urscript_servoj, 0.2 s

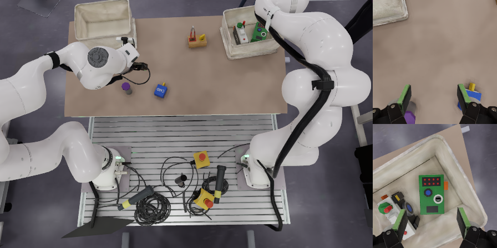R joints -6 9 7 -106 -8 129 25, 667 -430 182, 26 -8 -96, -33 -94 -1, 82. L joints -62 -36 39 -157 46 148 -50, 419 217 120, 39 -16 -90, -12 -98 13, 74. Camera -141 -26 1069, 28 0 -96, -1 -100 -1
servoj([-0.1057, 0.1488, 0.1195, -1.8573, -0.1314, 2.2581, 0.4416]) # right
rq_move(0) # right
servoj([-1.0761, -0.6308, 0.6889, -2.7403, 0.8015, 2.5765, -0.8787]) # left
rq_move(27) # left

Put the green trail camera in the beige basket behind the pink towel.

servoj([-0.1088, 0.1470, 0.1226, -1.8598, -0.1253, 2.2527, 0.4352]) # right
rq_move(25) # left
